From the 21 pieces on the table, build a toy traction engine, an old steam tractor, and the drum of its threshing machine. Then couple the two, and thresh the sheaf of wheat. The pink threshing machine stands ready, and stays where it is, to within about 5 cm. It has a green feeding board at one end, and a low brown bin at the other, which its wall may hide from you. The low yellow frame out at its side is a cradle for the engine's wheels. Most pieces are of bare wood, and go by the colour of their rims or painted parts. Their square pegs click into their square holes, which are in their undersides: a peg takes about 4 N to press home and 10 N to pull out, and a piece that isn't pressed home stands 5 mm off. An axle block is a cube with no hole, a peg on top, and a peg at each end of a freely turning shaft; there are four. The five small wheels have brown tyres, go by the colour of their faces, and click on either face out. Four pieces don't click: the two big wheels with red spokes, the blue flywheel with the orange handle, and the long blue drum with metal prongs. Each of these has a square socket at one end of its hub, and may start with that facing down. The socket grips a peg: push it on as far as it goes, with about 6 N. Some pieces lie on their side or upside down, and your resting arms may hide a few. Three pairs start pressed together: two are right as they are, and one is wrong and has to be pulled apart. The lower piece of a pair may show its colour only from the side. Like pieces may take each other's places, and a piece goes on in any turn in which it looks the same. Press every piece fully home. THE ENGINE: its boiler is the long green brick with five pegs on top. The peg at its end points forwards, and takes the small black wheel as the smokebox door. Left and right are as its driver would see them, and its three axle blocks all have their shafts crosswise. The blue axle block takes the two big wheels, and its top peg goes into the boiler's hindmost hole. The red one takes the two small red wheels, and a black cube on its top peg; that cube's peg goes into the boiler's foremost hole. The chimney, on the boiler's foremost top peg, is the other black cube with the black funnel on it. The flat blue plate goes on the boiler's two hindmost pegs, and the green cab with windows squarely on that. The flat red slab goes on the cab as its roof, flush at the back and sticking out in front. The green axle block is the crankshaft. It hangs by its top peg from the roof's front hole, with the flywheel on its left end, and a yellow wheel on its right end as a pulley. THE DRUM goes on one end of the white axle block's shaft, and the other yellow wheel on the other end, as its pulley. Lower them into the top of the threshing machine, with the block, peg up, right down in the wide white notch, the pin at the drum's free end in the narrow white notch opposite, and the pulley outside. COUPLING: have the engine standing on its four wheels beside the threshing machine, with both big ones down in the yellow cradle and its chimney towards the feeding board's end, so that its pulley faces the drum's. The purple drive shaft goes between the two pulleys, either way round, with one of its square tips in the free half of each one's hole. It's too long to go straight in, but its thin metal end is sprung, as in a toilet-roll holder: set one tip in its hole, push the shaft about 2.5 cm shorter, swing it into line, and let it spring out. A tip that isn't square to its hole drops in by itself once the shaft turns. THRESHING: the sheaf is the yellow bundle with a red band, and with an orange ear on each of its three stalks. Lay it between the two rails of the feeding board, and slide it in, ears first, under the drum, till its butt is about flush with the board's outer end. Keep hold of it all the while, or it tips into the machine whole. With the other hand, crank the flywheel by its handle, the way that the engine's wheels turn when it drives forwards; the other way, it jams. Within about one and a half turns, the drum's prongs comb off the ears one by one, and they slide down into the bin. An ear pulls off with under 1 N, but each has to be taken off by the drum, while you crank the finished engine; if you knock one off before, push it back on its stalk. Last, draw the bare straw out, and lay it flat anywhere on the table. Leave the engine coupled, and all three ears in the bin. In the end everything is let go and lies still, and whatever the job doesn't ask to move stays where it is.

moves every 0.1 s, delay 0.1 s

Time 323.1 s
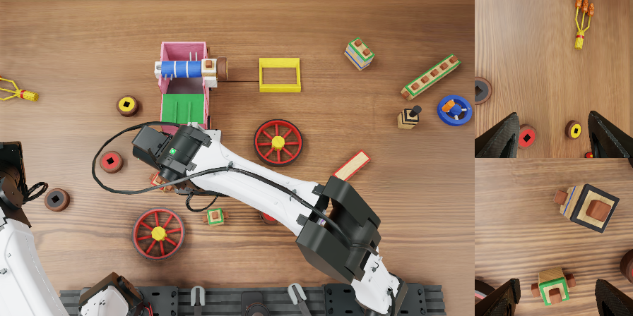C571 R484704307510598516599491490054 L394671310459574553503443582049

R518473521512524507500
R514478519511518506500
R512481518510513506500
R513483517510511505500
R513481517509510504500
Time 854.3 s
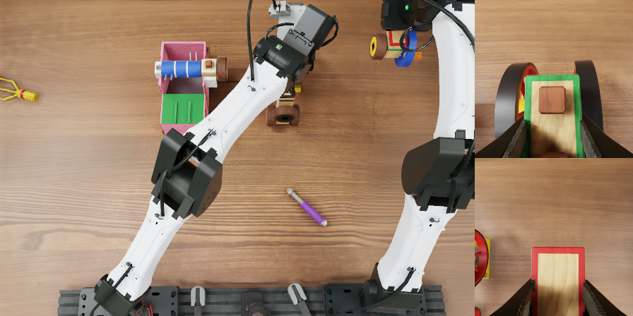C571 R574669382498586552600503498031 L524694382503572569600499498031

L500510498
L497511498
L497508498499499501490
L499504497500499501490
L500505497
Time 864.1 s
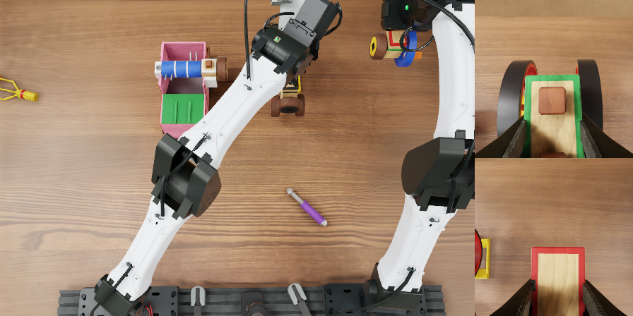C571 R574669382498586552600503498031 L525684383506569572600495497031

L499533495494500504490
L499533494493500505490
L499529494494500504490
L500525496495500504490
L500523497496500503490
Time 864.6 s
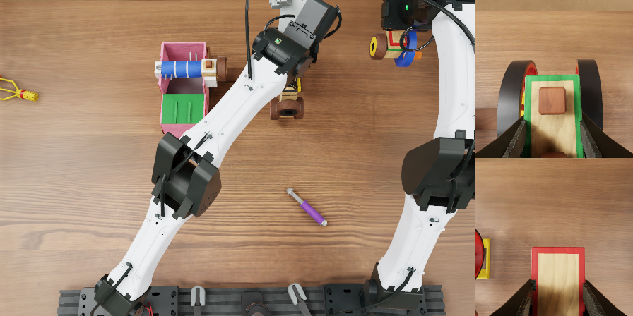C571 R574669382498586552600503498031 L525687382505570571600496498031

L500516498497500502490
L499514499498500502490
L500510500
L500507501
L500503501
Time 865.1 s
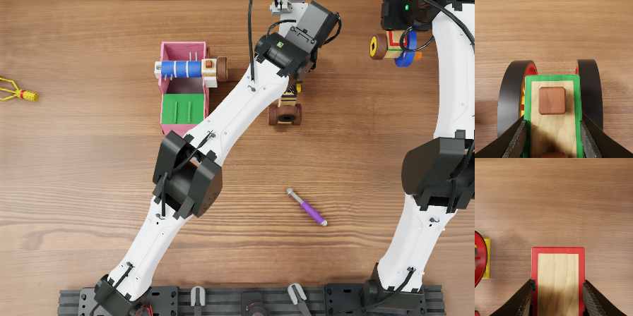C571 R574669382498586552600503498031 L525692381503573569600498498031

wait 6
L500498500
L500498500
L497497502500499500490
L494498503500499501490
L495497504
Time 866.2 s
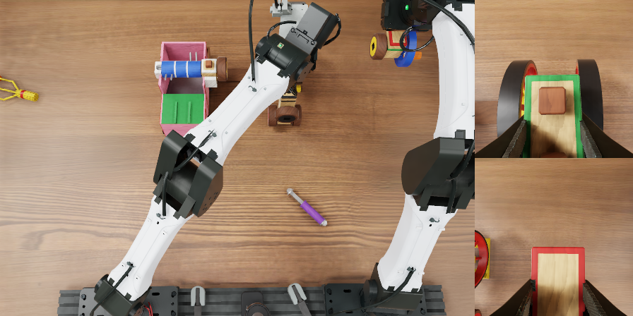C571 R574669382498586552600503498031 L525693381503573569600498498031

L496496504
L497496503
L498494504
L498493504
L499493503
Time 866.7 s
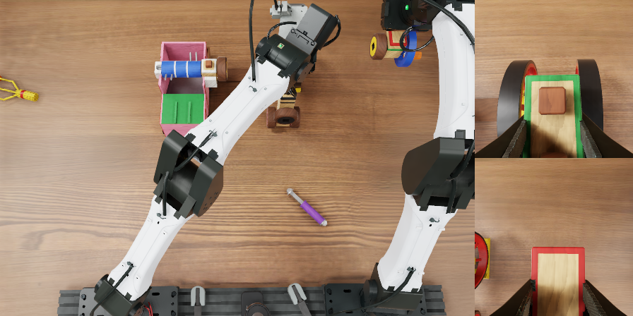C571 R574669382498586552600503498031 L525694381502574568600499498031

L499493503
L499496502
L499498502
L498500501
L498500501
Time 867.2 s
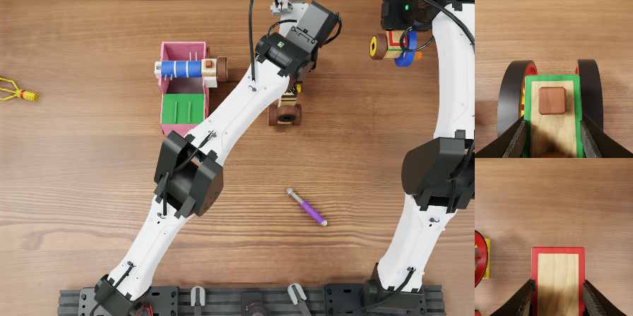C571 R574669382498586552600503498031 L525692381503573569600498497031

L498500501
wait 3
L499502501499499500490
L499504500
L499505501
L499506501
L499508501
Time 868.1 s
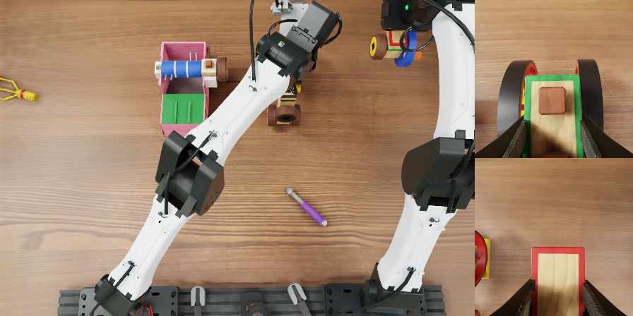C571 R574669382498586552600503498031 L525692382502573568600499497031

L498512499
L497515498
L496516497
L496511497
L496509496
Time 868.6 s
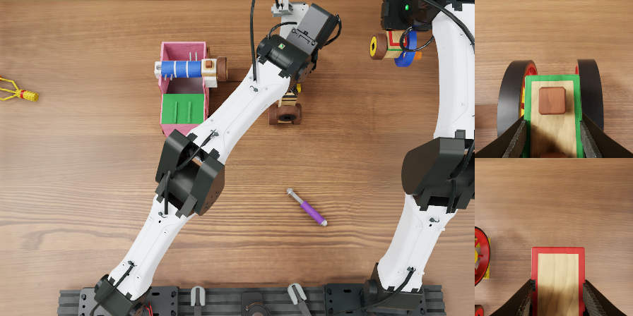C571 R574669382498586552600503498031 L526694383503572570600498498031

L496509495497499501490
L495509495497499501490
L495509495497499501490
L495509495497499501490
L495509495497499501490
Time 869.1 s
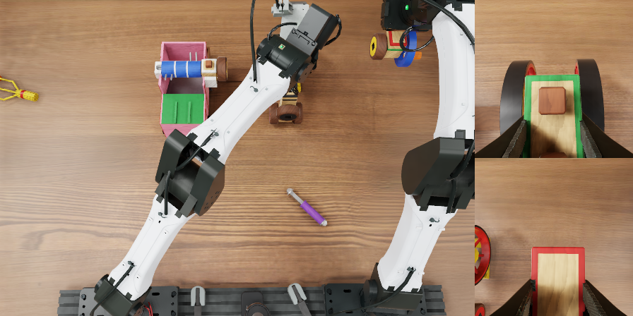C571 R574669382498586552600503498031 L526694383503571570600498498031

L496509496497500501490
L497508497497500501490
L498508498
L498507499
L498507499
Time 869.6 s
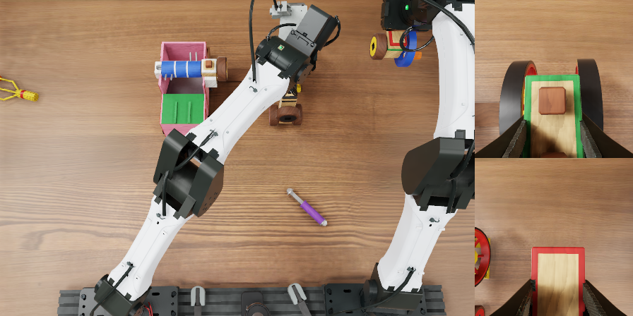C571 R574669382498586552600503498031 L525694382503572570600497499031

L498507499
L499506499
L499506499
L499506500
L499506500
L499505500
L499505499
L500505500
L500505500
L500505500
L500505500
L500505500
L500505500
L500504500
L500504500
L500504500
L500504500
L500504500
L500504500
L500507497498501503490
L501510495496501505490
L497509497497501505490
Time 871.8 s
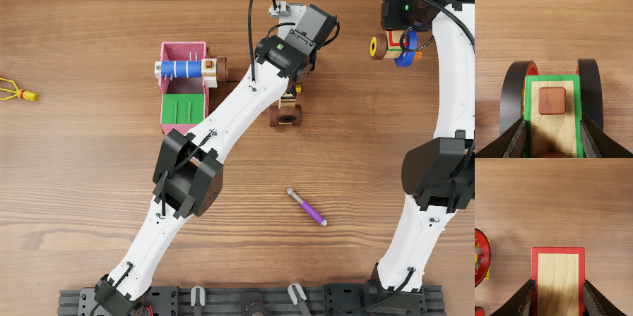C571 R574669382498586552600503498031 L524694382502573568600498499031

L495508500498501503490
L495509499498501503490
L496509498498501503490
L502509497499501503490
L506509497499501503490
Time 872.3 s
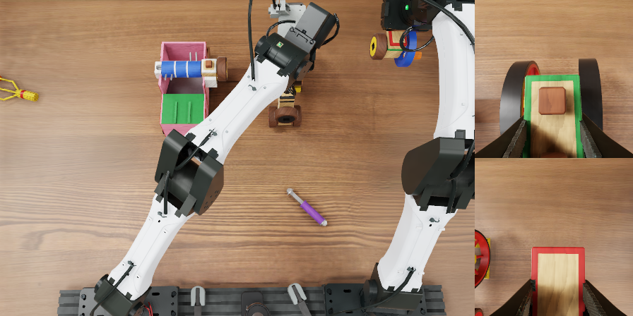C571 R574669382498586552600503498031 L524694382502574567600499499031

L509509496499501503490
L509508496499501503490
L509509496
L505508497
L502508497
